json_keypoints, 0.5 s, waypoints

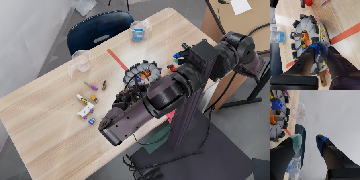R 243 -138 175, 53 85 -4, 3 3 100, 24. L 216 41 116, 23 -80 -56, -67 28 -68, 1. Camera -261 462 1105, 43 -31 -85, -59 -81 0
{"right": {"points": [178.8, -239.8, 179.9, 242.0, -138.9, 153.2, 243.5, -137.8, 197.1]}, "left": {"points": [188.0, 135.9, 183.2, 208.8, 43.5, 108.7, 223.1, 37.5, 123.2]}}

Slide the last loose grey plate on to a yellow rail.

{"right": {"points": [206.9, -227.4, 210.5, 244.3, -123.5, 158.8, 241.4, -111.0, 199.6]}, "left": {"points": [209.0, 129.3, 191.9, 215.8, 34.0, 118.6, 225.1, 25.0, 133.9]}}
